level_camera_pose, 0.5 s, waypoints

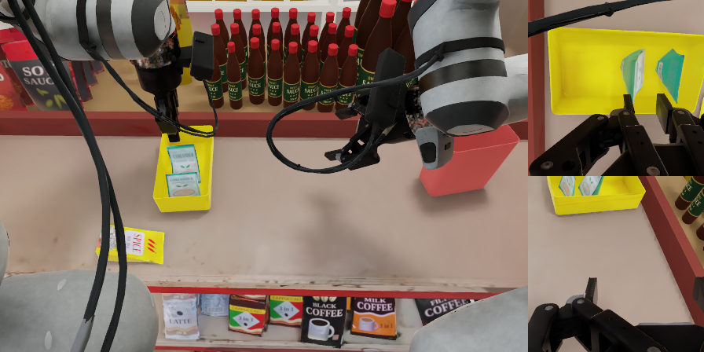R 118 538 524, -68 64 36, 29 -21 93, 87. L -191 574 577, 2 100 -9, 9 -10 -99, 27. Camera 716, -1 78 63, 100 2 0
R529634381432564536529479593087 L452644394502600491509490401027

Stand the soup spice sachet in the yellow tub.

R529634381432564536529479593088 L448643390504600491508491401026
